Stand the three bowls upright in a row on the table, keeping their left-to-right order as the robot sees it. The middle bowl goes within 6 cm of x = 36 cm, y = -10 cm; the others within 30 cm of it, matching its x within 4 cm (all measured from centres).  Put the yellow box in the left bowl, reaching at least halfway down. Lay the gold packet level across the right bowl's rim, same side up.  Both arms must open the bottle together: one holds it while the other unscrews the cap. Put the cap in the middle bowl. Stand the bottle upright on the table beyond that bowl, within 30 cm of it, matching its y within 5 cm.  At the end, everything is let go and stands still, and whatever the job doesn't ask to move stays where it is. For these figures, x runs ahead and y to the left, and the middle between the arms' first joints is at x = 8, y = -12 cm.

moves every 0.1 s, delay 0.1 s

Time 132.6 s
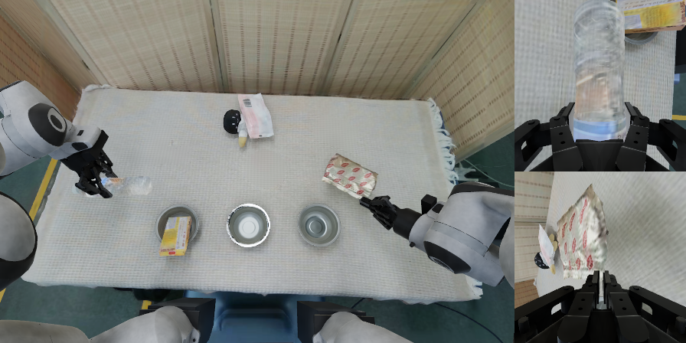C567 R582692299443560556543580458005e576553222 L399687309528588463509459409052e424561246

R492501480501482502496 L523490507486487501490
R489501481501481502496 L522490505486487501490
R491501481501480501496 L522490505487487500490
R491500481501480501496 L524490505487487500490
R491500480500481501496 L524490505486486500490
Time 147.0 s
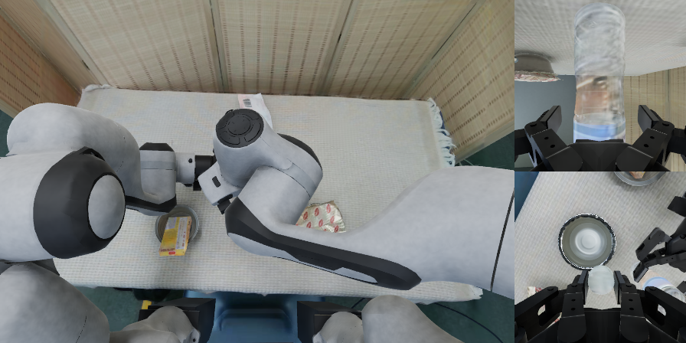C567 R497667294500600500448500586028e584556229 L498691327596525510489500599085e438570263

R500535490 L487496498
R500537494 L481494497
R499524496 L489496498
R498523496 L487496498
R500528497 L480494497
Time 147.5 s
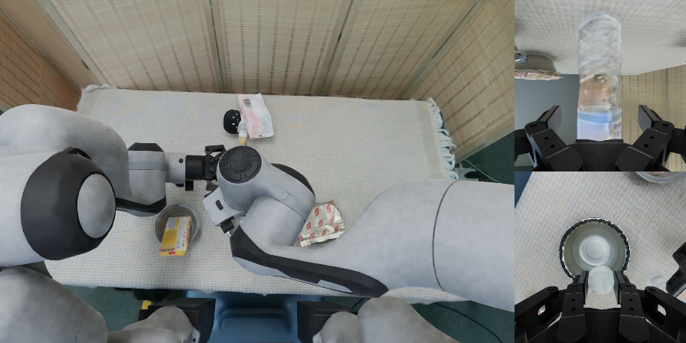C567 R497681289500600500448500586028e576555231 L492689327596525510489500599085e436568261

R501540496 L470491496
R499525497 L481493497
R498519498e472500497 L490497497
R501513500e486502502 L498499499
R501518500 L489497499
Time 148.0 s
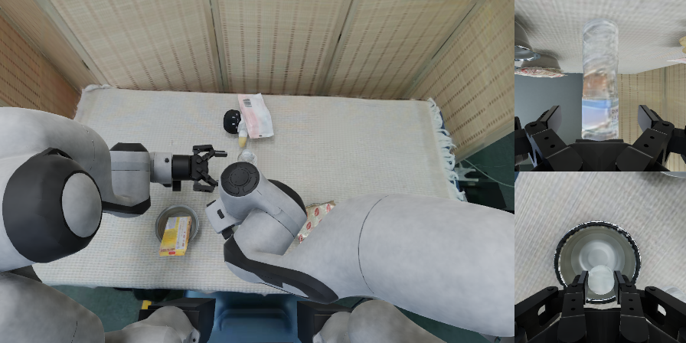C567 R497695287500600499448501586028e562555232 L482687325596525510490500599085e433567259

R500517500 L492497499
R500524498e507511533 L490497499
R502531499 L496499499
R501532501 L497498500
R500527503
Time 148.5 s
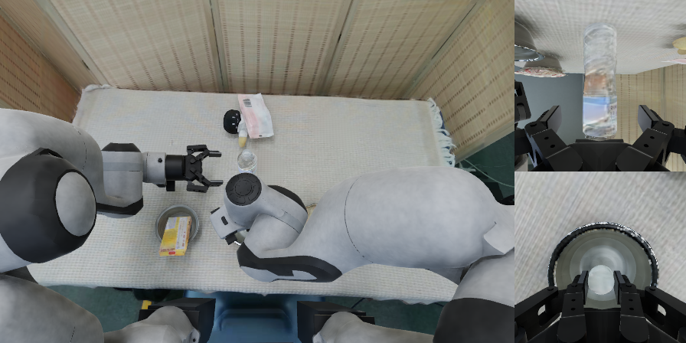C567 R497706286500600499448501586028e562559242 L479686325596525510489500599085e432567258

R499524503
R500515502501501500514
R500506503500501501510
R500498504501500500510
R500498501
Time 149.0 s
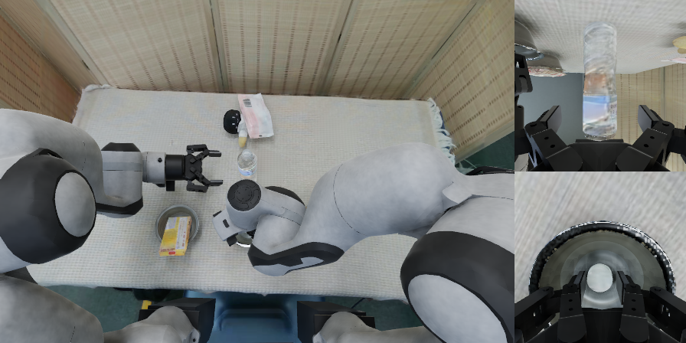C567 R497714286500600499449500586039e561564252 L479686325596525510490500599085e432567258

hold
hold
hold
hold
hold
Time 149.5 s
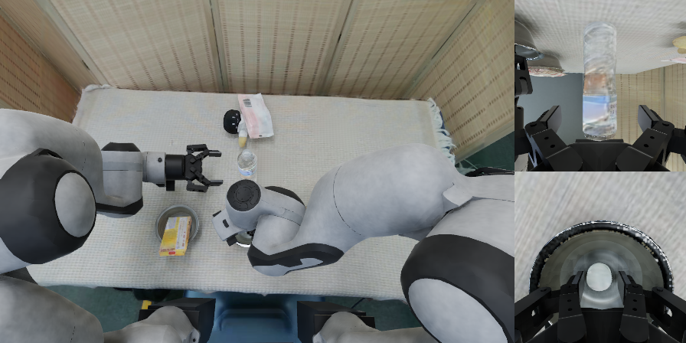C567 R497714286500600500449500586039e561563249 L479686325596525510490500599085e432567258

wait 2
R500490500
R500480500
R501468500
R501465499
R501473499
R501477499
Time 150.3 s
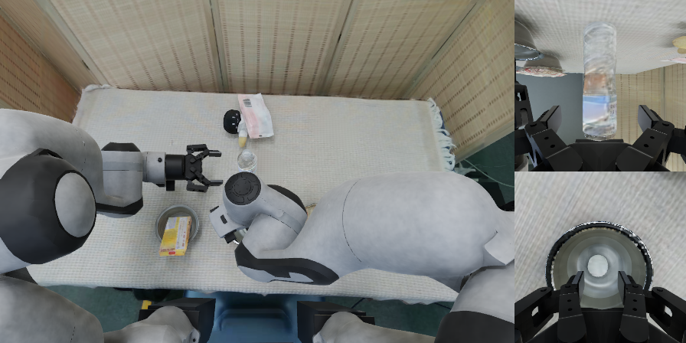C567 R497700287501600500449500586039e561557237 L479686325596525510490500599085e432567258

R500479498
R501479500
R500481499
R500482501e538501512
R500485502
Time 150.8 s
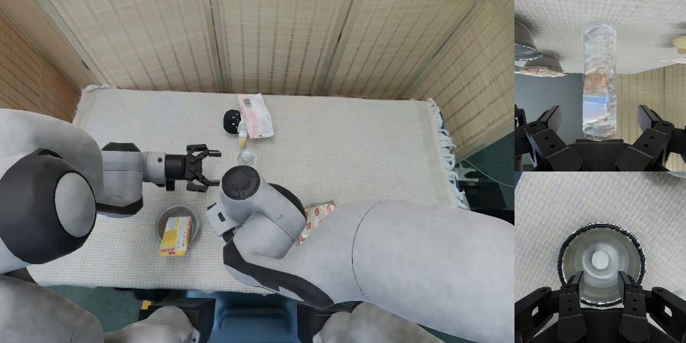C567 R497691287500600500449500586039e563554229 L479686325596525510490500599085e432567258

R500492500
R498491500
R500490502
R501490502
R500491501
